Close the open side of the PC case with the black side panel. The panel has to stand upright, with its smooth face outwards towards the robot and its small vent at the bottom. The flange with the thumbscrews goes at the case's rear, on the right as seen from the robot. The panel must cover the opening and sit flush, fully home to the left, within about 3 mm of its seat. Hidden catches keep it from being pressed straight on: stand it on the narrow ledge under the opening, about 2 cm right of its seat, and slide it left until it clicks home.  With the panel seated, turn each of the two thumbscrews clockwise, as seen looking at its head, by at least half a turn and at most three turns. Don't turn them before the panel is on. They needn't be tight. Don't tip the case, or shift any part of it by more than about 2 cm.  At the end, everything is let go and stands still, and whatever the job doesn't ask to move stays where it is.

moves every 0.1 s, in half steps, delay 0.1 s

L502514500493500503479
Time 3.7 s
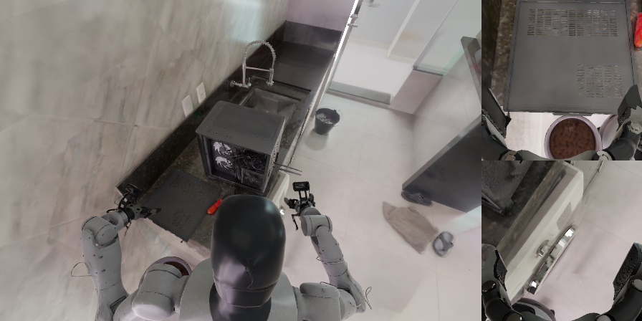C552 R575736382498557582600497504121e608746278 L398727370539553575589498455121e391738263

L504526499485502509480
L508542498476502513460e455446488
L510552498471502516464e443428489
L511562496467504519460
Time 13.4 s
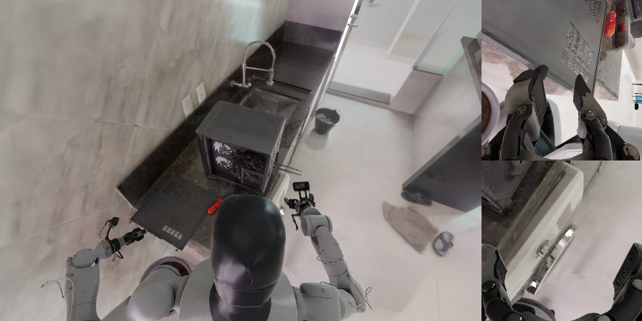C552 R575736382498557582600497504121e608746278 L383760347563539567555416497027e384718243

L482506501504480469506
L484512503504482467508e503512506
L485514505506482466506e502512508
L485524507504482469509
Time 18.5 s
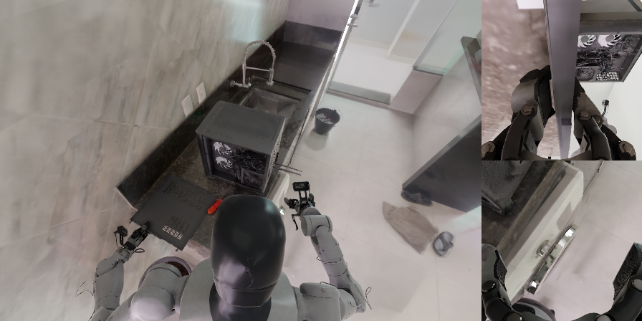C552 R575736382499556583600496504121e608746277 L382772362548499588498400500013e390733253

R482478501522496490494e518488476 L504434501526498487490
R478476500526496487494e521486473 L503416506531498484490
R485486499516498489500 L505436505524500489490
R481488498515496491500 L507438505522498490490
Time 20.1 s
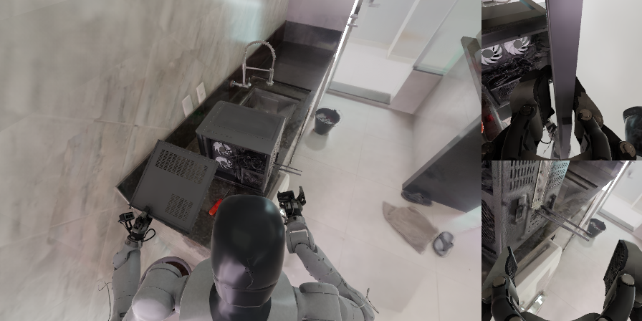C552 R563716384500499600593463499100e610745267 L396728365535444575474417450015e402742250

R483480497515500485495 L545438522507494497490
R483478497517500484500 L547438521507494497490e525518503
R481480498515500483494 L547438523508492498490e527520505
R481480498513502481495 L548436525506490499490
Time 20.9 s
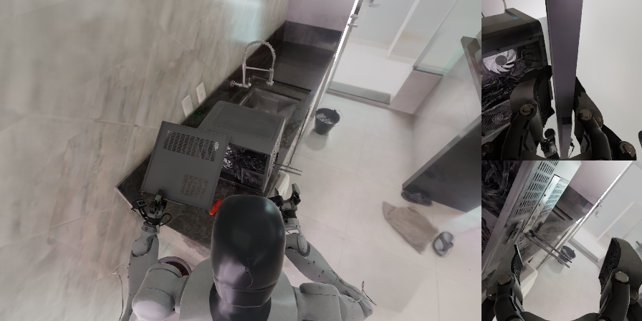C552 R556706383499477597580442487088e610745271 L415709376525441577480419445015e408747252

R482478493510504480494 L551436523506492499490
R482480493508506480494 L551436523504492499490
R480480492508504480500 L549436523504492497490
R480478492508504480494 L551436523506494499490
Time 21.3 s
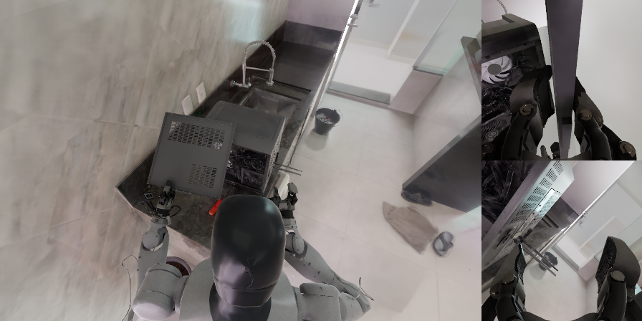C552 R552701381498470595569430479081e609745274 L426699383519443580485418445015e413751258

R480478492508506480495 L551434523506492499490
R480478490508506480500 L551434523506492499490
R476480490508506480494 L551434521506492499490
R474478493508506480494 L553434520506492499490
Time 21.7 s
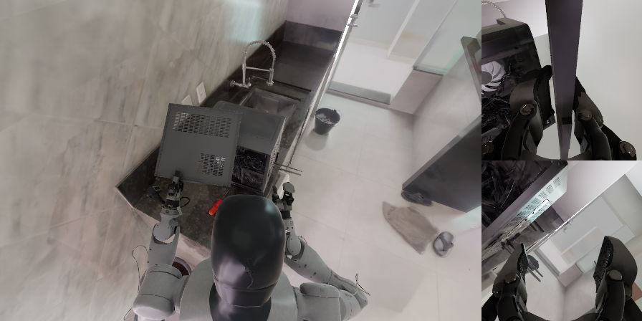C552 R548696379497464593556422472074e607746277 L436690390514443581489417445015e417755268

R475480495508506480500 L552434518506494499490
R470480494508506480495 L552432518506494499490
R464480495508506480495 L551432521506492499490e540510570
R467482496507506482500 L544436516506494499490e539506564
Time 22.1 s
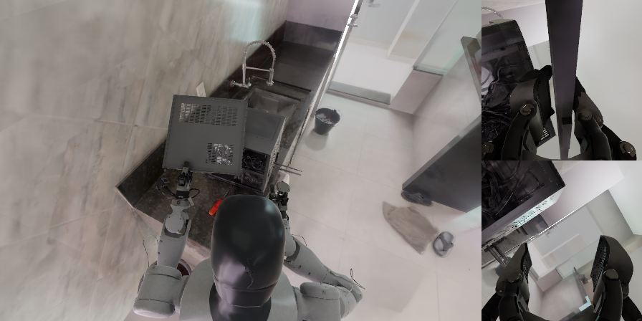C552 R543692377496460591543417465068e604747281 L445682395510444582493417445015e421757277

R453482499508508478495 L523456504506498497490
R435478500511510473500 L505476495506498497490
R451486499509506484500 L499486494
R449488502508504488500 L499488494
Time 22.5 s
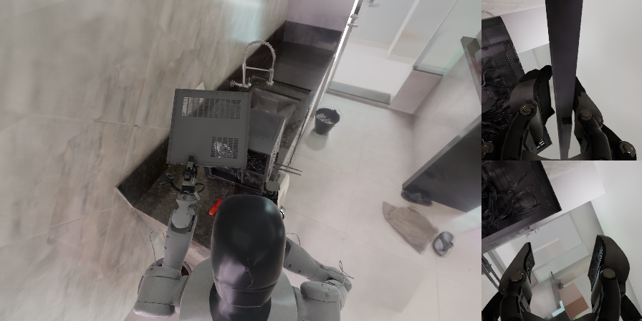C552 R533688377495454589526414457063e598750289 L450677397508444582493417444015e425757284

R438490506507506484500 L499486494
R432488505508506486500 L499486494
R432490507508506488495e457488561 L499488494
R426492508508506488495e458480567 L499492496
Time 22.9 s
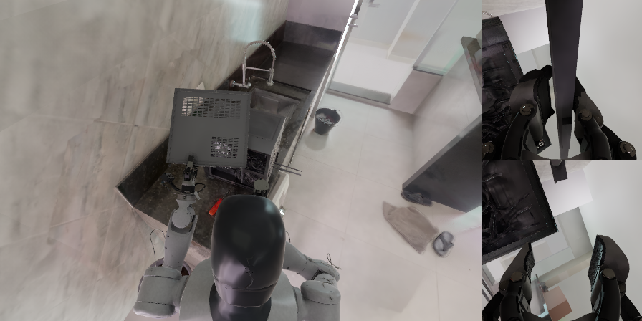C552 R521686378494451587515414452062e589751297 L450676397508443582493418443015e426757284

R428490508508504486500 L500494498
R428492508508504488500
R432494507506506491500e453474554
R436496508504504491500e462468554
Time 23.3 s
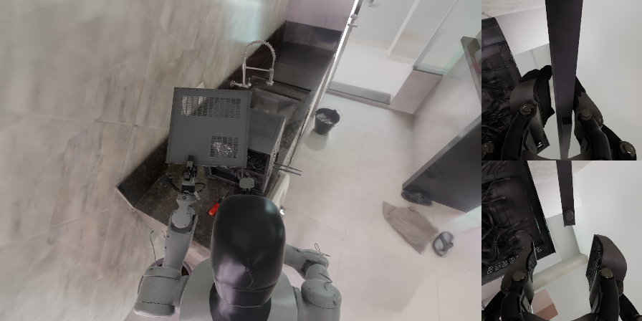C552 R508685379494447585506415447058e580748307 L450676396508442581493419442015e426757284

R454490503507502493500
R466496503505502495500
R468498504503502495500
R470498504503502495500e483478528
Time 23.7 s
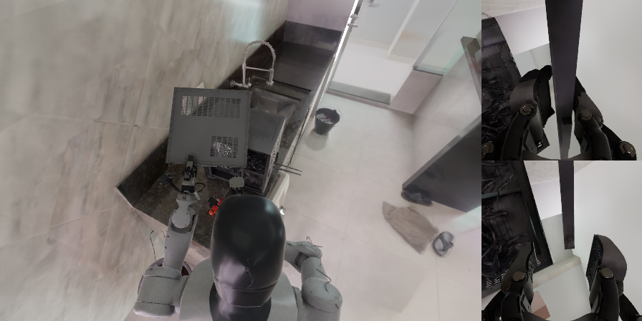C552 R499685380493445583501417444058e574744314 L450676396508442581493419442015e426757284

R476496503e487474529
R478494502503502495500
R484496501
R486500501
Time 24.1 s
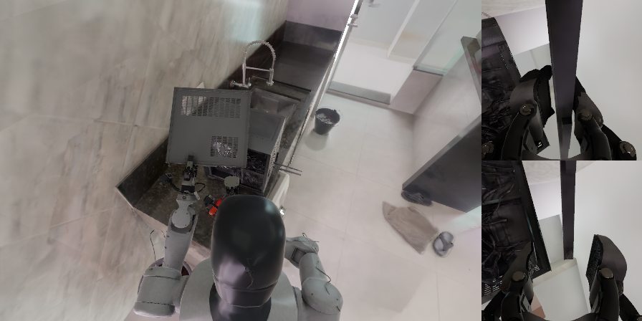C552 R494684381493444582498418443058e571741318 L450675396508442581493419442015e426757284

R488498500
R488498500502502498500e492486514
R488498500e495484515
R488498500
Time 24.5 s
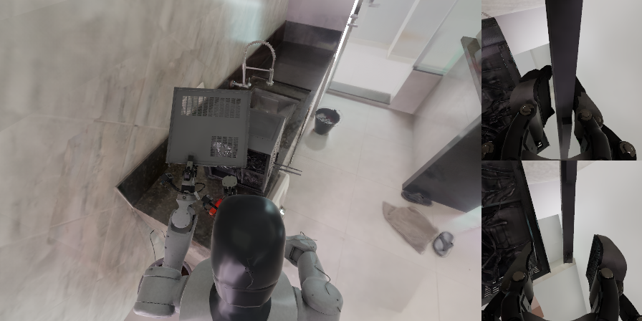C552 R492684381493443582496418443058e569740319 L450675396508442581493419442015e426757284

R494498499
hold
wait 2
R499492515498500498500
R498484529494500499500
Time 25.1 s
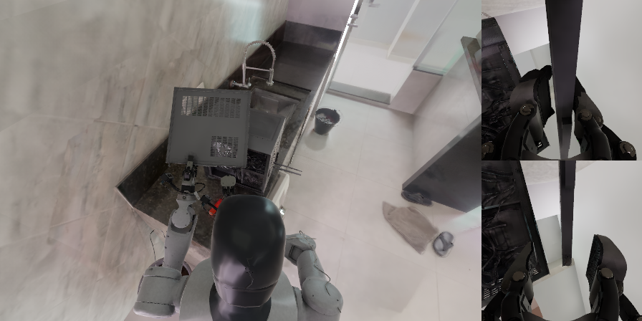C552 R491684382493443582496418443058e568738320 L450675396508442581493419442015e426757284

R498468543494500501494
R496462552494500503494
R499460555498500502490
R499460555500500500492
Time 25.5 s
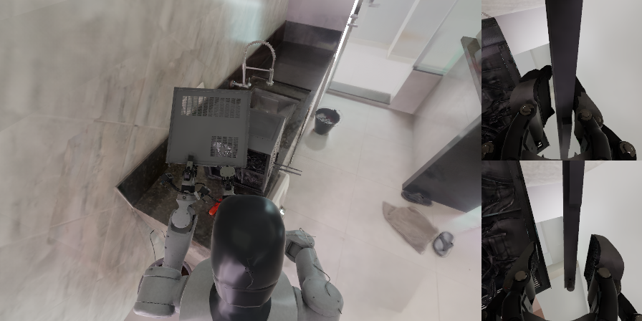C552 R490679391493447585497415447051e566735323 L450675396508442581493419442015e426757284

R501462555500502500489
R498464551500502502493
R498478531
R500490510
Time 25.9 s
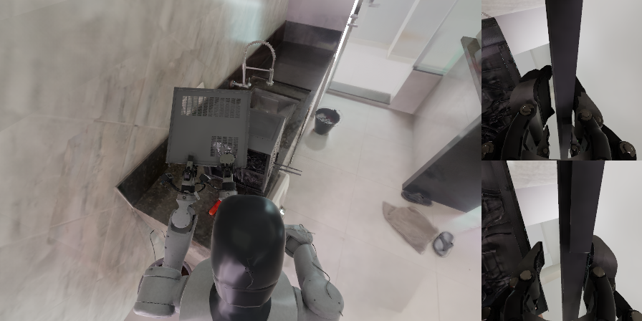C552 R490672402494447585496415447040e563730327 L450675396508442581493419442015e426757284

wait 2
R500498502
R501496504
R499496506
R499496506
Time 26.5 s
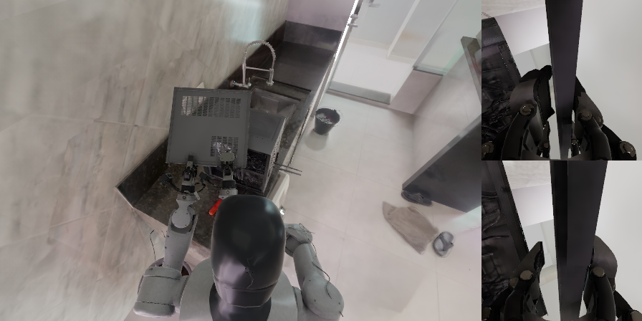C552 R489671402493447585496415447040e563730327 L450675396508442581493419442015e426757284

R499496506
R501496506
R501496506
R499496506
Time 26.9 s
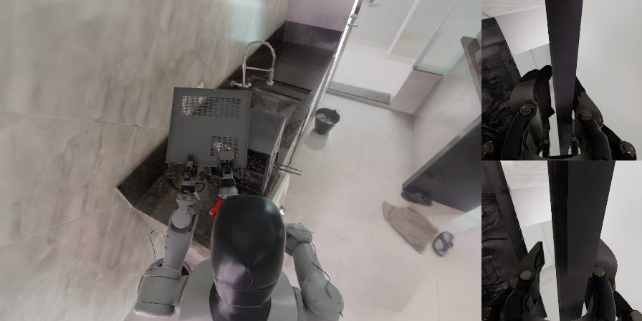C552 R489671403493447585496415447040e562729328 L450675396508442581493419442015e426757284

R499496504
R501496506
R500500500
R500500500
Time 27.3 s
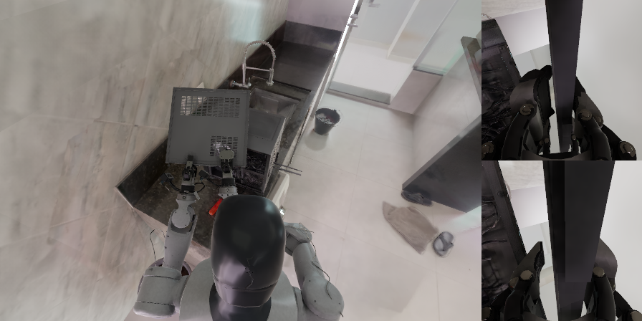C552 R489670404493447585497415447040e562729328 L449675396507442581493419442015e426757284

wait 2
R502502502500500500461
R502502502500500500461
R502500500500500500475
R500500500500500500494
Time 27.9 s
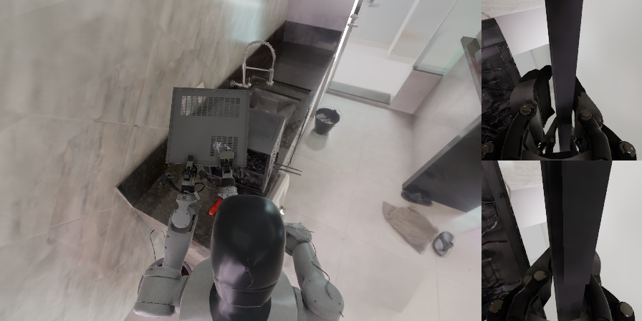C552 R489670404493447585497415447005e562729328 L449675396507442581493419442015e426757284

hold
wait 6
L500502500500500500534
L500502500500500500534
L500504502498500502526
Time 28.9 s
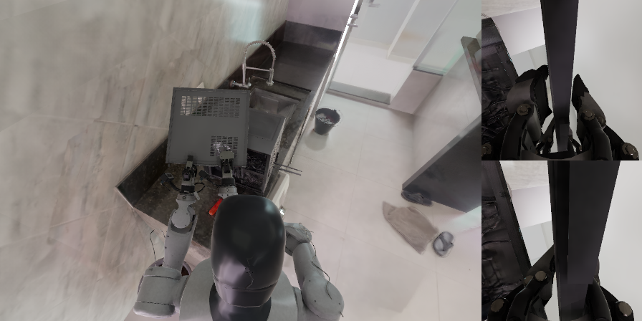C552 R489671404493448585497415448004e562729328 L450674395508441580493419441040e426757284

R502496498 L499508504498500502508
R502496498 L499506504
R500496498 L497506505
R500494498 L498504502
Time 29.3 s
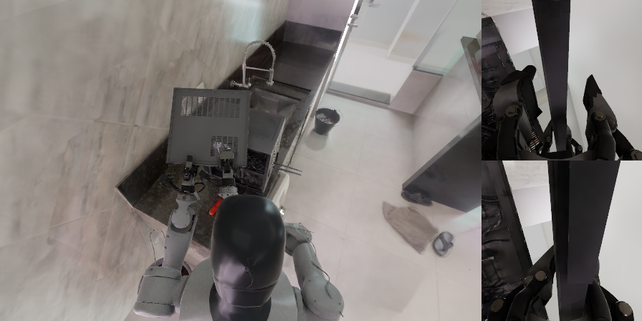C552 R489671404493448585496415448004e562729328 L450675396508441580493419442048e425757283

R500496498
R500496498 L496516480
L494532458
L494540448
L494540448
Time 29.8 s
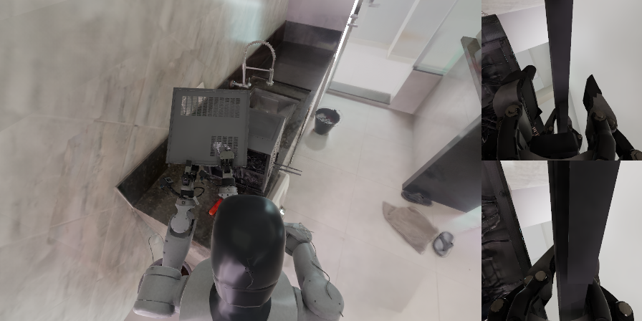C552 R489671404493448585497415447004e562729328 L449680389508441580493419441048e424757276

R502494498496492503498 L479540467499498506500
R503490495491484508498 L464542485500496512500
R511488492486478513498 L458542492501496514500
R515488493484474513498 L460544492501496514500
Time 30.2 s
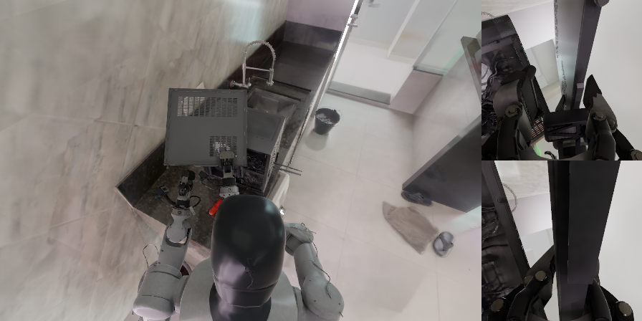C552 R489669403488451586504413451004e564729327 L444686384510440580498420440048e420756265

R515486493484472513498 L460542492501496514495
R515486493483472516498 L460544494501496514495
R515486491483472516498 L460544494501494516494
R515484491485472515498 L460546494501494516500
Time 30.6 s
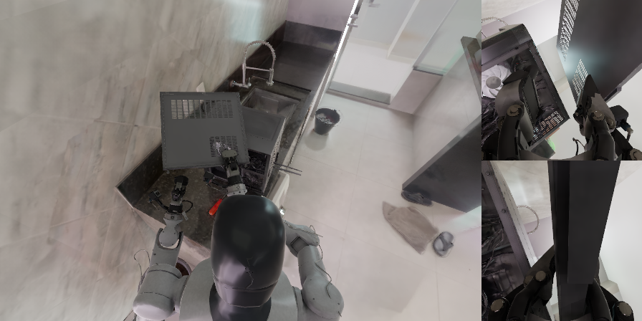C552 R490666402473459587523409465004e570731326 L436694382514440579508421439043e415753259

R517484491485472515498 L464544493501496518500
R517484493483472516498 L466544494502496520500
R515484493483472516498 L471542496504494520495e498496488
R515484491485472515498 L477540496501494518495e504498491
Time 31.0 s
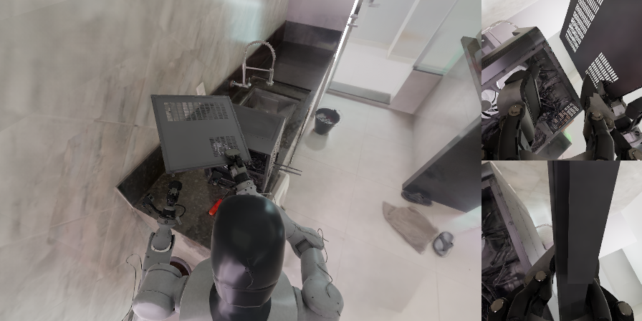C552 R492662400457467584540410485004e575732324 L429703380521440577522426437039e412750255

R515486491485472515498 L481534498501494516494
R515488491483472516498 L487532496503494518500
R517488491483472516498 L492530500504496520495
R517486491485472515498e519500494 L492528500503496518500
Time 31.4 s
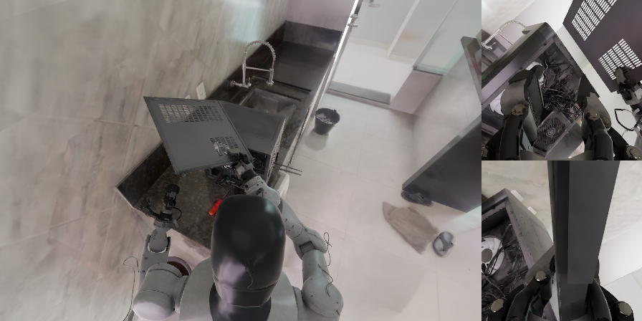C552 R494660398443471577551414505004e578733323 L427710380526442577534431436032e412750254

R517488491483470516498e519500494 L496524501503494518500
R517490493483470516498 L500524500503494518500
R517492495483472516498 L502520500503494518495
R519498494483472516498 L502520502503494518495
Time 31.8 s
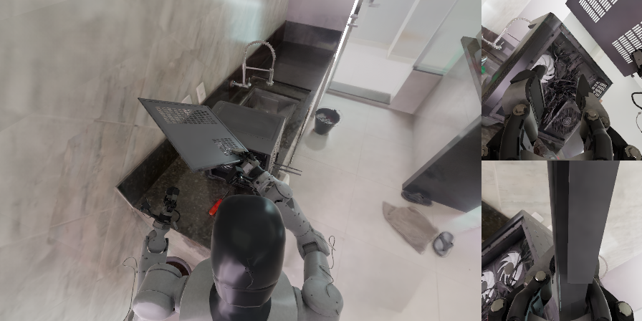C552 R496657395430473566556422527004e580734321 L427715380531444577545438436029e412750254

R519504492483472516498 L504516501505496517494
R521506494481472516498 L507516503505496517500
R523514493481472516498 L507516503505494517500
R527516493481472518498 L509514502505494515500
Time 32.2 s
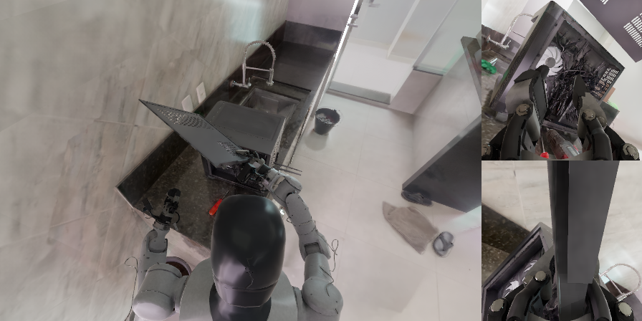C552 R499658393422473556556431546004e582735320 L429719380536446576554446436024e413751255

R529528492479472518498 L511512504505496515495
R533536493479472516498 L513512504505496517495e493498503
R537552493481472516498 L513510506503494518494e488496502
R544560494481476516498 L517512505501496516500
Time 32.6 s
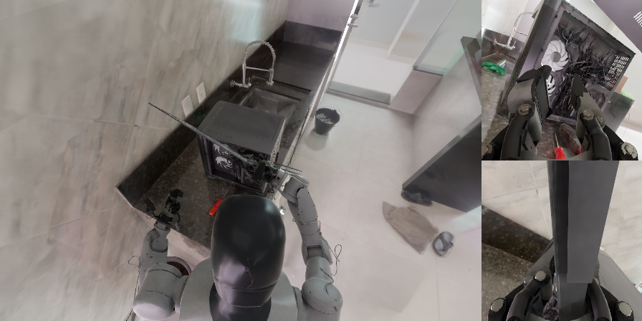C552 R504664391415470542552444565004e585738316 L431722381540448576563455437019e414752256

R532548496484484511498e535512469 L513504502502498510500
R528548497487488509498e539508468 L513502504503498507500
R529558492487488509498 L515500505504498509500
R532572496485488509498 L515502505504498511500e483494505
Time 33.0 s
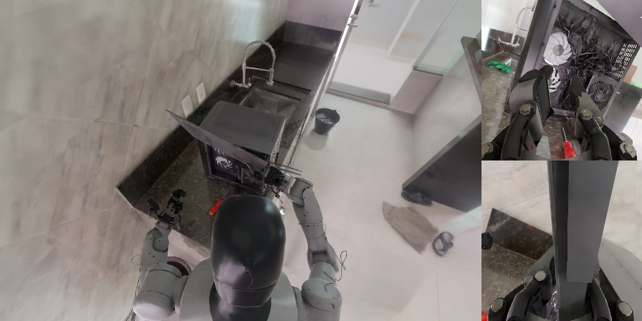C552 R510674390412467536548454575004e591741309 L434723381543451576568462437016e414752256

R534570497487490509498 L518500507504498511495e478492504
R536566495487492509498e541504459 L524502506503498514495
R536566495489492508498e547496460 L524500506502498512500
R534572497489492504498 L524492508504498509500
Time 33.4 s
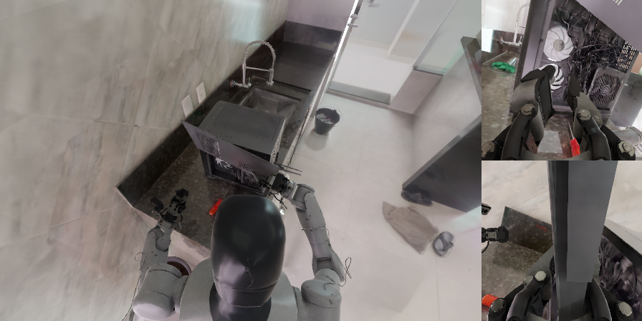C552 R516687389412466533545462581004e595744301 L437724383546454576573470438012e412751257

R532574498487492505498 L527492511504498511500
R532570498487494507498 L527490511504498511500e496500511
R535566499487494507498e538486474 L529488511502498512500e496502511
R535566501485494505498e545476481 L535486512502498512500
